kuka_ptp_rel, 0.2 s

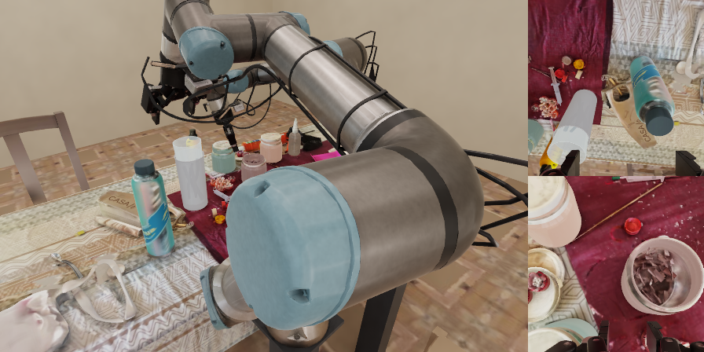R joints 100 -54 69 -94 -101 -51, 651 -53 135, -16 -22 -96, -88 48 4, 39. L joints 73 -127 112 -103 -83 -17, 371 314 425, 47 -1 -88, -3 100 -2, 87. Camera -324 626 688, 66 -56 -50, -65 -76 0

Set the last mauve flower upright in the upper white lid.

R: PTP_REL {A1 -0.03, A2 -1.26, A3 8.09, A4 -10.97, A5 4.18, A6 -9.12}
R: GRIP(37.8)
L: GRIP(87.5)
